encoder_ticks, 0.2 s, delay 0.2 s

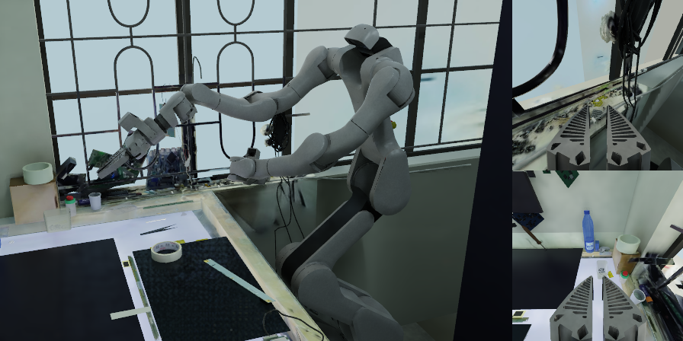R joints -20 0 -13 -65 25 -59 -23, 859 -133 188, 80 0 -59, 0 -100 0, 21. L joints 29 -5 75 -52 -16 -7 -64, 228 -342 13, -53 -73 -44, -81 59 0, 39. Camera 955 1633 814, -31 -89 -34, -94 33 0
1824,2052,1904,1313,2338,1377,1781,21,2383,1995,2902,1460,1872,1973,1318,39

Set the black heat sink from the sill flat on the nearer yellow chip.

1824,2052,1904,1313,2338,1377,1781,22,2369,1998,2924,1471,1849,1963,1330,41
